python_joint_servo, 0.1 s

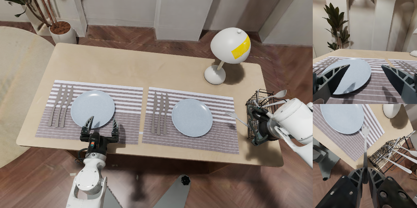R joints -122 17 110 -104 48 59 34, 411 -429 189, 24 -18 -95, 64 -71 29, 11. L joints 109 -92 -87 -102 0 -1 1, 478 170 73, 99 -2 -12, -2 -100 4, 84. Camera 148 9 849, 48 -7 -88, 1 -100 9
right.servo_j([-2.122, 0.292, 1.920, -1.807, 0.835, 1.033, 0.590])
right.gripper.move(0.011)
left.servo_j([1.904, -1.605, -1.519, -1.781, 0.002, -0.018, 0.020])
left.gripper.move(0.084)

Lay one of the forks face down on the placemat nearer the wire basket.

right.servo_j([-2.269, 0.305, 1.992, -1.833, 1.189, 1.033, 0.209])
right.gripper.move(0.000)
